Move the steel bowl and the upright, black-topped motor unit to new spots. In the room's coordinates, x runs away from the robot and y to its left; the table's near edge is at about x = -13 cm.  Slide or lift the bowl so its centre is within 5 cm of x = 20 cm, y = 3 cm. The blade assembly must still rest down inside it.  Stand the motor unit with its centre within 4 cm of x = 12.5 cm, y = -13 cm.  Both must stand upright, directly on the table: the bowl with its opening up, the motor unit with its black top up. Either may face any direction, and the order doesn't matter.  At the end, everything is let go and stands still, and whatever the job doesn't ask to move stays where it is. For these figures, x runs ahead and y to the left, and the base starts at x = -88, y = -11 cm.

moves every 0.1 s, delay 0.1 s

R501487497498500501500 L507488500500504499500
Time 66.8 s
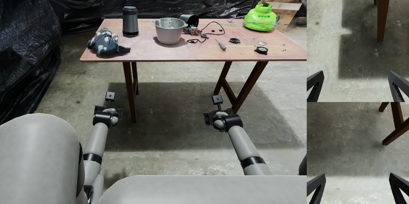C546 R583661379515568571597476502089e572604264 L441658383485567573598521500089e452604266

R505473495497500502500 L517476500500508498500
R506454493496499503493 L525461501500513497500
R509448489494499503493 L532456499499516496500
R510443489495499503492 L532453498499518496500
R508444489494499504500 L531453498499518497500
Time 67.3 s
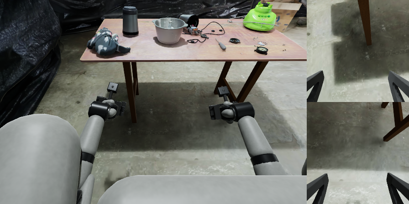C546 R583642374510576564598482505080e578602263 L451640382504568573596517480089e445601265

R508441490494499504494 L531450500500517497500
R508440492495499503500 L532448501500517497500
R507440491495498503493 L532449500500517496500
R506441490495498504500 L531449500500517496500
R507439491495499504494 L531449500499518497500
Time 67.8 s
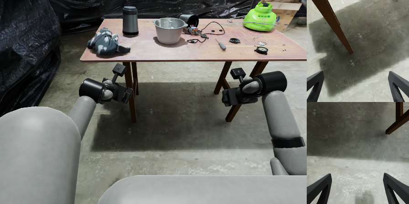C546 R584615369501583556599492510069e587594268 L466615382528567568587511453089e435592269

R514438489496496504500e542441505 L532448500499518497500
R516452491496499501500e524450501 L520465500500511498500
R513470498498504496500 L507482501501503499500
R504473494496499501500 L514477498499507498500
R502478492496499503500 L514482497498507499500
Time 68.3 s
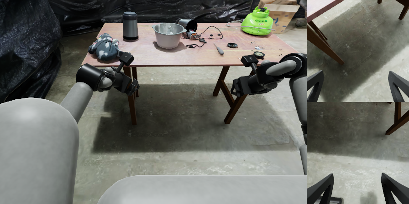C546 R585609365494586551599498514066e597586270 L475611381542567561578507438089e431587273

R508479497497504498500 L507483501500504500500
R507469495498500501500 L513472500500507499500
R502474494497500502500 L514477498499507498500
R507482496497503498500 L508484500500504499500
R507470495497500501492 L513473500500508498500
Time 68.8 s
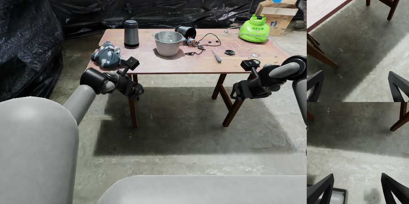C546 R589610364496587549599497513066e599585269 L479613382548566558572507431089e430586273

R502474493495501502492 L515476498499508498500
R510461493496499502495 L520463500500510498500
R507470495497501501500 L513473500500507499500
R507478498498504497500 L508482501501504499500
R506468495497500501500 L513474499499507499500
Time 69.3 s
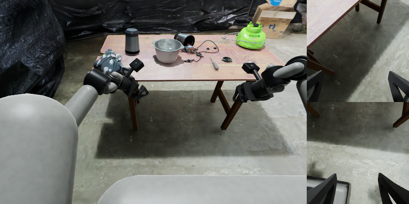C546 R590612361493589545599501514057e602582268 L485615382556564552564506423089e430584275

R500473492495501502500 L515479497498507499500
R510460493496499501500 L522462500500511498500
R506469496498501501500 L514471501501507498500
R507478498498504497500 L509480501501504499500
R503477497497504499492 L516473499500508498500
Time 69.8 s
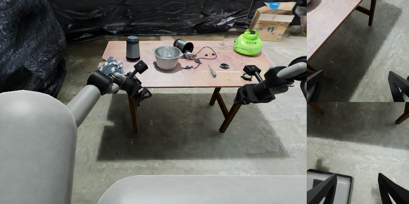C546 R591613359489591541599505515057e603581267 L491617381563564544554504416089e431583278

R502470492496499503492 L526459496498514497500
R504474494496502500500 L521462500500510497500
R506485498498503498500 L513470504502505499500
R502492500499503499500 L507486500500503499500
R501496498 L509489497499504499500
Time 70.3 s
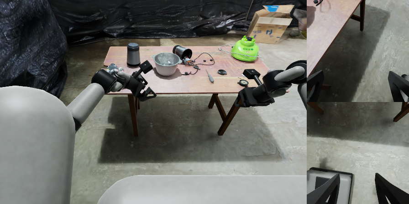C546 R590617357488592538599507514049e602583267 L497618381570563534543501410089e432583281

R503498499 L509489499500504499500
R503499499 L509491499500504499500
R503499499 L509492499500503499500
R503499499 L509493499500503499500
R502500499 L509493498500503499500
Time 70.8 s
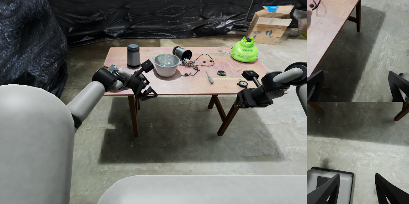C546 R590618357488592537599508514049e602583267 L499616380571563532540501408089e432581282

L507494499
L506497499
L505499498
L505498498
L505499498
L505499499
L504499499
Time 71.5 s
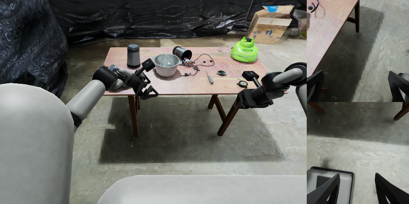C546 R590618356488592537599507514049e602583267 L500614380572562531538501408089e433580282

L502498500
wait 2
B505501500
B510501501
B515502502
B518502503
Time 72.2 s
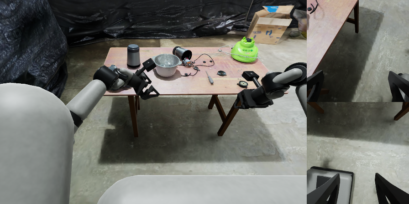C546 R590618356488592537599507514049e602583267 L500614380572562530538501407089e433580282

B519503503
R500498501 B519503504
B519504504
R500498501 B519504504
B519504504
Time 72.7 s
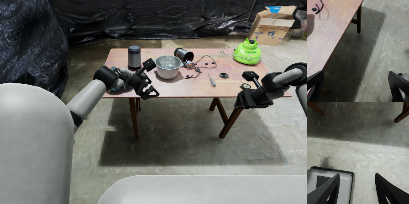C546 R590619356488592536599507513049e602583266 L500614380572562530538501407089e433580282

B520504503
B520503503
B520503504
B519503504
B519503504
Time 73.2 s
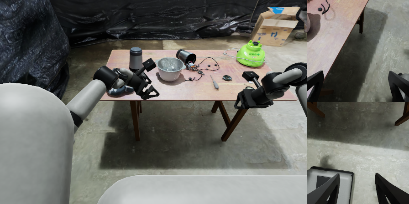C546 R590619356488592536599507513049e602583266 L500614380572562530538501407089e433580282

B519504504
B519504504
B519504503
B519503503
B519503504
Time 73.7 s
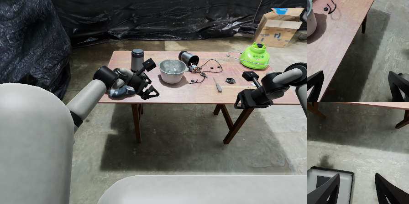C546 R590619356488592536599507513049e602583267 L500614380572562530538501407089e433580282

B520503504
B520504504
B520504504
B520504503
B519503503
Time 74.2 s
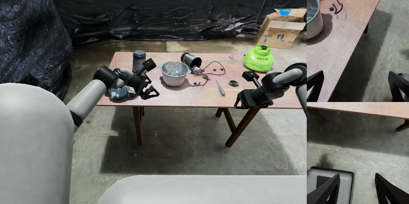C546 R590619356488592536599507513049e602583266 L500614380572562530538501407089e433580282

B519503504
B519503504
B519503504
B520504504
B520504503
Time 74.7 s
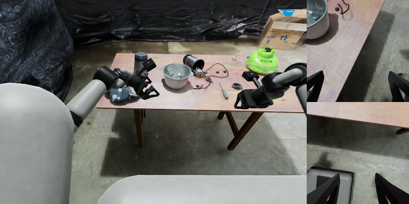C546 R590619356488592536599507513049e602583266 L500614380572562530538501407089e433580282

B520504503
B519503503
B519503504
B519503504
B519504504
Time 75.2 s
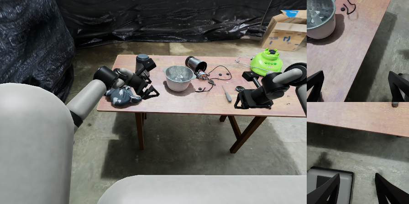C546 R590619356488592536599507513049e602583266 L500614380572562530538501407089e433580282

B519504504
B520504504
B520503504
B520503503
B520503503
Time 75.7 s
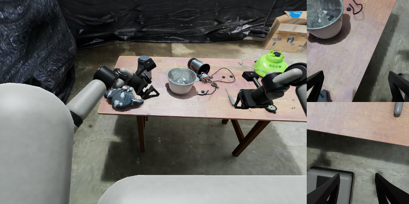C546 R590619356488592536599507513049e602583266 L500614380572562530538501407089e433580282

B519503504
B519504504
B519504504
B519504504
B519503503
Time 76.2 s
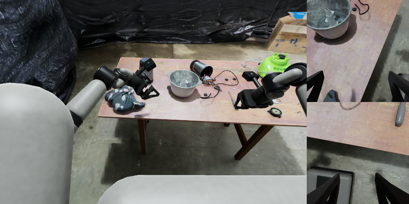C546 R590619356488592536599507513049e602583266 L500614380572562530538501407089e433580282

B520503503
B520503504
B520503504
B520504504
B519504504
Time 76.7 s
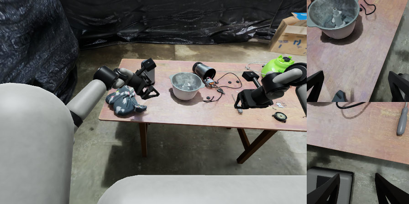C546 R590619356488592536599507513049e602583266 L500614380572562530538501407089e433580282

B519504503
B519503503
B519503504
B519503504
B520503504
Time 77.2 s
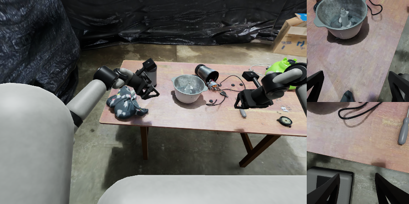C546 R590619356488592536599507513049e602583266 L500614380572562530538501407089e433580283

B520503504
B520503503
B519504503
B519504504
B519504504
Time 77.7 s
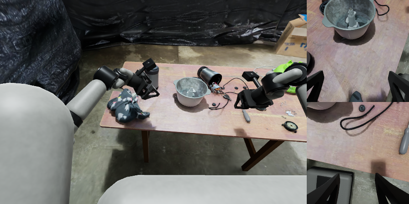C546 R590619356488592536599507513049e602583267 L500614380572562530538501407089e433580282

B519503504
B520503504
B520503503
B520503503
B520504504
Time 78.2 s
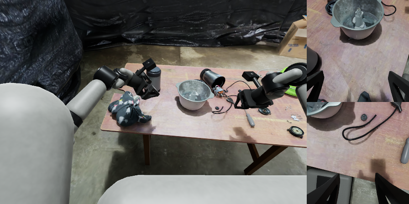C546 R590619356488592536599507513049e602583266 L500614380572562530538501407089e433580282

B519504504
B519504504
B519503504
B519503503
B520503503
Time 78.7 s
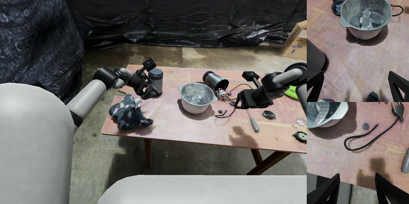C546 R590619356488592536599507513049e602583266 L500614380572562530538501407089e433580282

B520503504
B520503504
B520503504
B519504504
B519504504
